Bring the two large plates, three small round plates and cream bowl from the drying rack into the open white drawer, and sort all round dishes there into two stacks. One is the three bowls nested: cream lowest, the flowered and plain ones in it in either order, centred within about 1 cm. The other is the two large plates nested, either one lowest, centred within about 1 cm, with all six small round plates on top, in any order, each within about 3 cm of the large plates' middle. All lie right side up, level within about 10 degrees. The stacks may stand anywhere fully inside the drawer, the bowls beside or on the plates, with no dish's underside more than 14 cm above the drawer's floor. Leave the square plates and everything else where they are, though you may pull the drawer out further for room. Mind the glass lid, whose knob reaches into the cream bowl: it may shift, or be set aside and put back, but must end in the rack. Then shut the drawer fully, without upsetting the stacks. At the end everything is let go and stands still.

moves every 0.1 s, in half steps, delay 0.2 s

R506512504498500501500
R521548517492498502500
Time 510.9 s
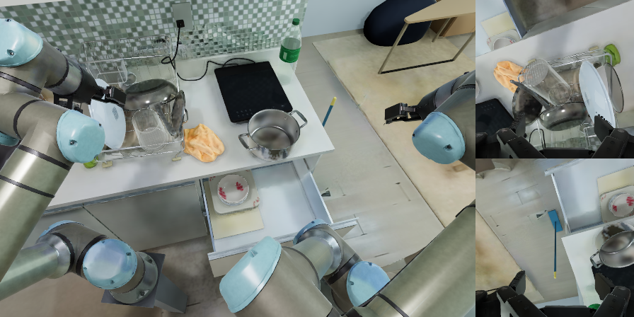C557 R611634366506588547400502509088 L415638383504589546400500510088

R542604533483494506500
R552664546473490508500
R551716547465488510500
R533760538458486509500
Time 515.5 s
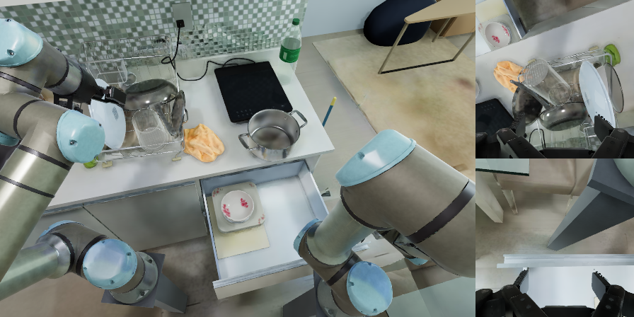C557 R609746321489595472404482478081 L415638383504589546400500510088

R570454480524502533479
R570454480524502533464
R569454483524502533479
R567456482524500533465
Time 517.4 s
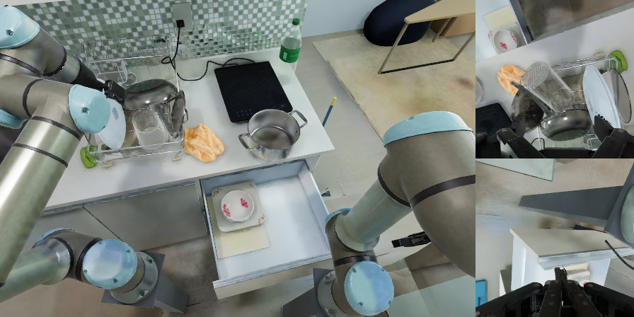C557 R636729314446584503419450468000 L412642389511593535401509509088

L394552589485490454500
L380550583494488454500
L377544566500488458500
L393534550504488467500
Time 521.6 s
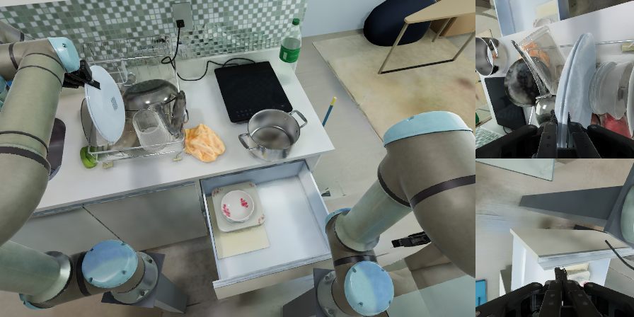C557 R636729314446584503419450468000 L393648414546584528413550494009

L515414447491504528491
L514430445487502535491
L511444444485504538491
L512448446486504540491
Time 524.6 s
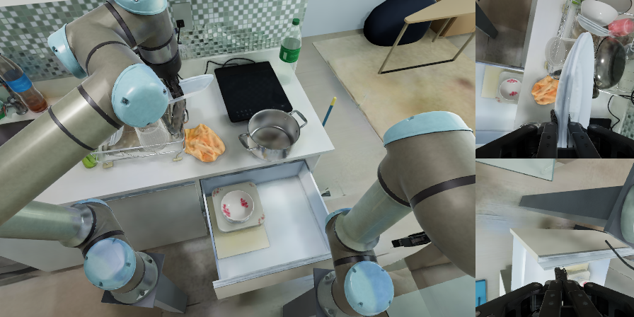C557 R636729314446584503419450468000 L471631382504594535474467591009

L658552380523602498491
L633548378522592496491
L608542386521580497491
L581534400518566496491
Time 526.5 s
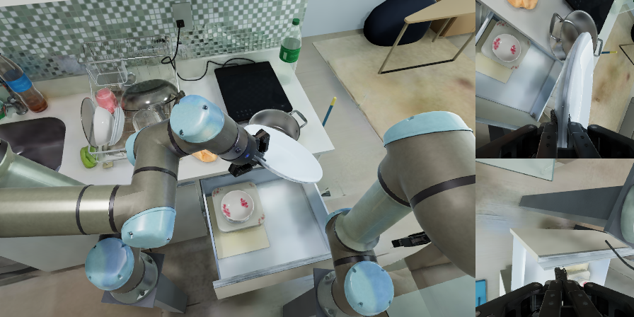C557 R636729314446584503419450468000 L521651346544585529562447558009

L605608506498522505491
L606624510497524504491
L603640514497526504491
L596654517496526502491
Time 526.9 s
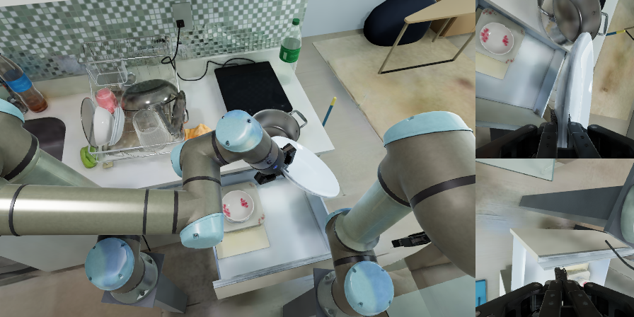C557 R636729314446584503419450468000 L542671347545587522571450550009

L585668517496528502491
L571678520498528501491
L555686518500530500491
L537688518499530498491
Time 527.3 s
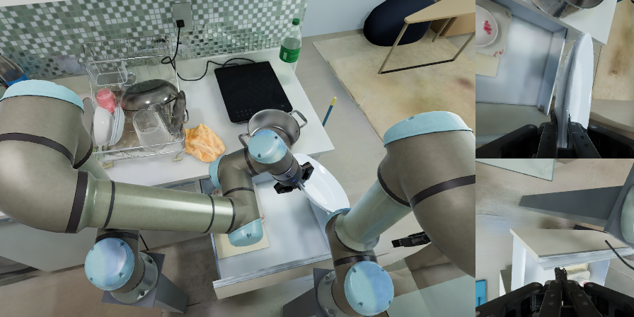C557 R636729314446584503419450468000 L557696349547587514578452539009

L520690515498530496491
L503686512498528496491
L488680508500528496491
L475668503500528496491
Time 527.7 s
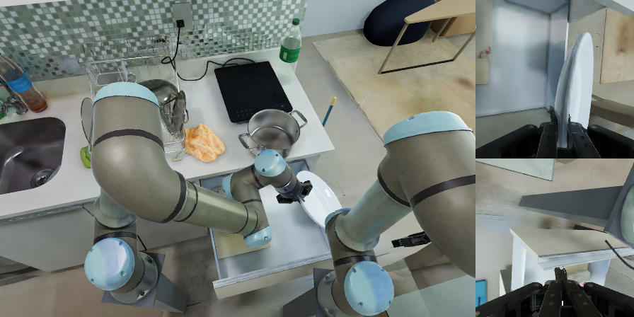C557 R636729314446584503419450468000 L563730353550587504584451524009

L462656498499526494491
L453640493499522494491
L449624491499520494491
L450606488501518493491
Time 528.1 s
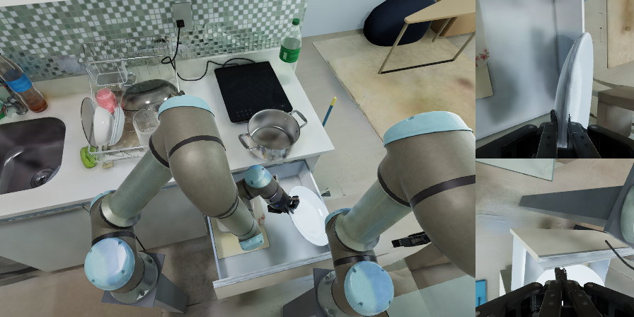C557 R636729314446584503419450468000 L558760353552585496585448510009

L452588487501516493491
L458568486500514496491
L467548491500510496491
L480528494499506498491
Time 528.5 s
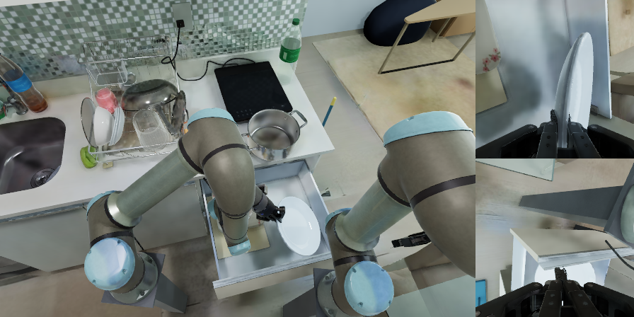C557 R636729314446584503419450468000 L549780351555583490583445500009

L492512497
L498502496
hold
hold
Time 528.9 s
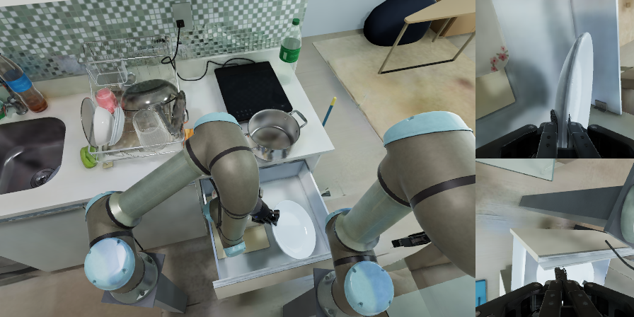C557 R636729314446584503419450468000 L546784350555582489583444498009

hold
L504512498
L506524499
L511532499
L511530499
L511522499
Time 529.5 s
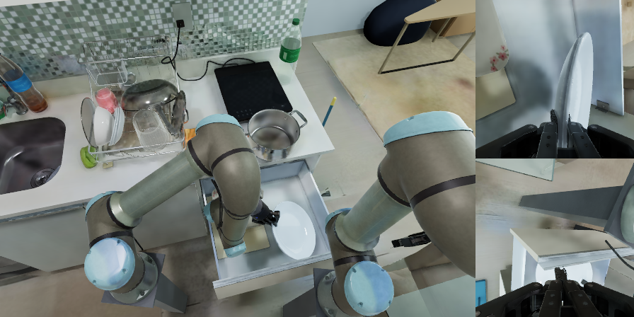C557 R636729314446584503419450468000 L547787350555583488583444498009

L509524500
L511526499501498497491
L511532499
L512530501
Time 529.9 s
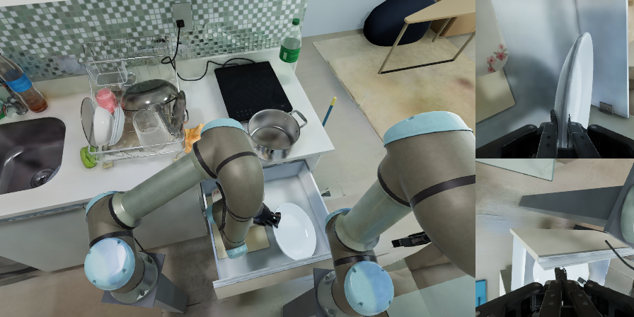C557 R636729314446584503419450468000 L549791350555582488583444498009

L512530501
L509524500
L509524500
L509524500
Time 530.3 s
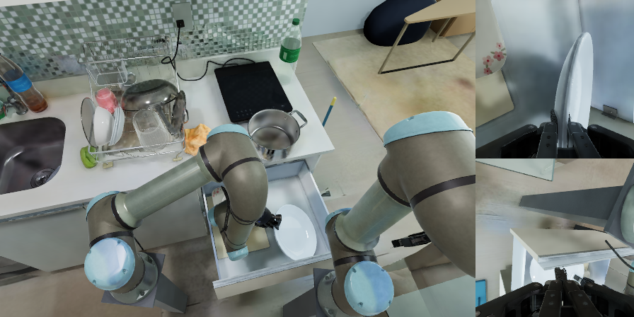C557 R636729314446584503419450468000 L550797350556582489582443498009

L513530500
L513532499
L512532501
L509524500
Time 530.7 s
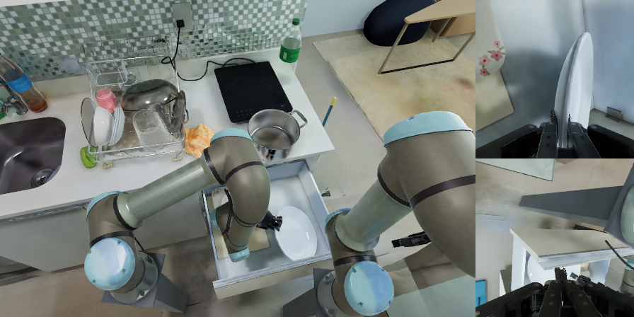C557 R636729314446584503419450468000 L552801350556582489582443498009

L509522500
L509524500
L509530500
L507526501
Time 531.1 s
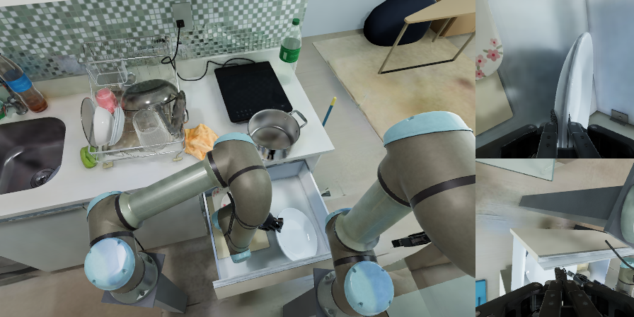C557 R636729314446584503419450468000 L554806350556582489582443498009

L506524499
L500522500
L494524501
L487526500
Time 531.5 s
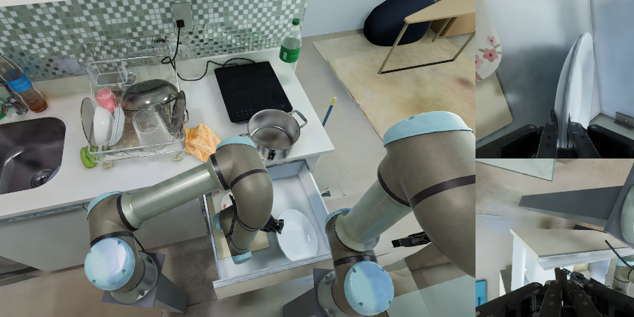C557 R636729314446584503419450468000 L555811350556582489582443498009

L485528500
L485530500
L483534501
L487526501
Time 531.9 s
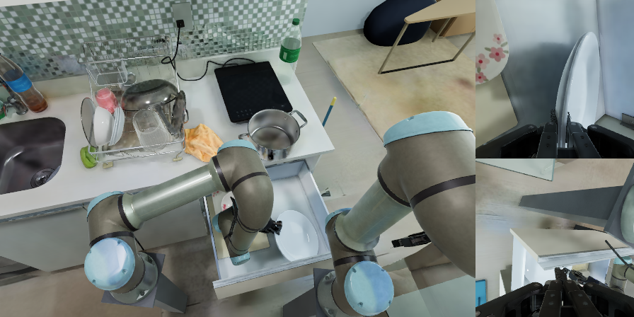C557 R636729314446584503419450468000 L553815350557582489582443498010

L487526500500498500489
L487528500500498500488
L487528500501498502488
L489526501501500502487
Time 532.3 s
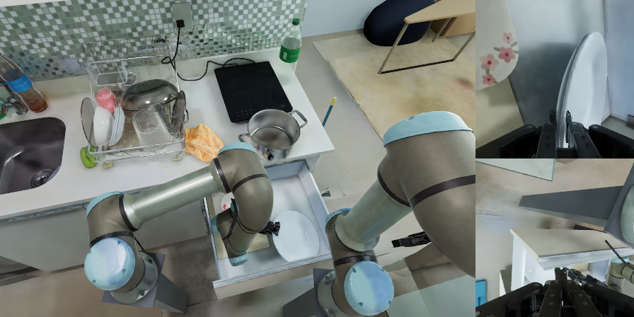C557 R636729314446584503419450468000 L552820350558581490581442499013

L489528501501500502486
L489534501501500502486
L487534500499500503485
L491522500499500503514
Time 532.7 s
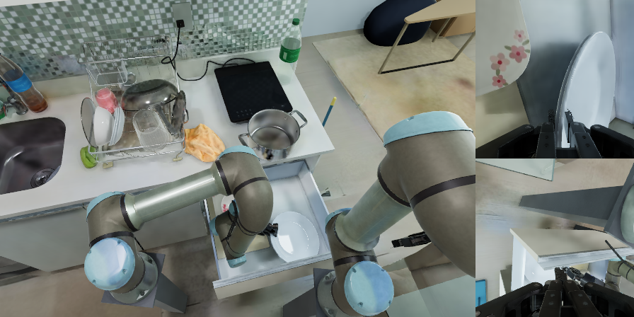C557 R636729314446584503419450468000 L551823350557581490582442498016

L493512499498500501513
L496504500500500500513
L496502500500500500510
L498502501
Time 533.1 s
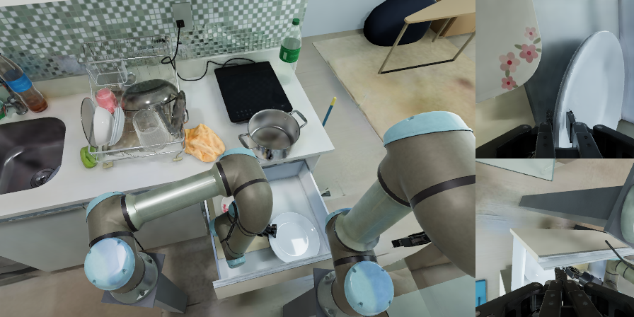C557 R636729314446584503419450468000 L550826350557582490582443498025

L498504501
hold
hold
L496502500
